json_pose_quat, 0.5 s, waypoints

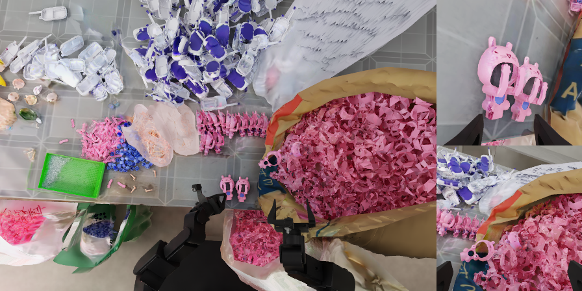R 429 -228 339, 96 -1 -28, 8 -96 28, 99. L 432 1 69, 50 -52 -70, 24 -69 68, 44. Camera 449 9 1509, 13 1 -99, 5 -100 0
{"right": {"position": [0.429, -0.228, 0.339], "rotation": [0.089, 0.793, 0.115, 0.592], "gripper": 0.099}, "left": {"position": [0.432, 0.001, 0.069], "rotation": [0.334, 0.898, 0.206, 0.201], "gripper": 0.044}}

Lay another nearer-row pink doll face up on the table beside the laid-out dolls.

{"left": {"position": [0.520, -0.011, 0.084], "rotation": [0.066, 0.942, 0.121, 0.305], "gripper": 0.034}}
